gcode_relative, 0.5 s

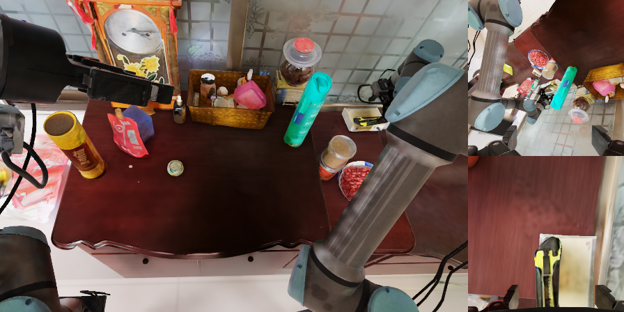R 684 -605 123, 11 -1 -99, 98 14 11, 88. L 272 90 658, 36 -72 -59, 64 65 -40, 87. Camera -10 14 959, 51 -8 -86, -3 -100 8

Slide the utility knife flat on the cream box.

T1 G91 G1 X0.4 Y0.6 Z2.1 A-0.2 B0.0 C0.1 S87.6
T2 G91 G1 X0.0 Y0.0 Z0.0 A0.0 B0.0 C0.0 S87.5
